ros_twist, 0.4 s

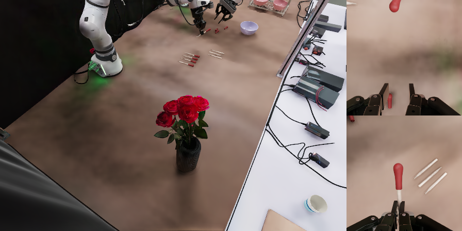R 392 -2 115, 36 1 -93, 80 -51 30, 5. L 428 186 125, -45 -11 -89, -89 5 45, 36. Camera 847 -1140 869, -29 48 -83, 86 51 0

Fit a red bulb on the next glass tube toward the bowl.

right_twist: {linear: {x: -0.021, y: -0.107, z: -0.091}, angular: {x: 0.31, y: 0.54, z: -1.56}}
right_gripper: {position: 0.000}
left_twist: {linear: {x: 0.069, y: 0.182, z: -0.047}, angular: {x: 0.03, y: -0.56, z: -0.28}}
left_gripper: {position: 0.036}
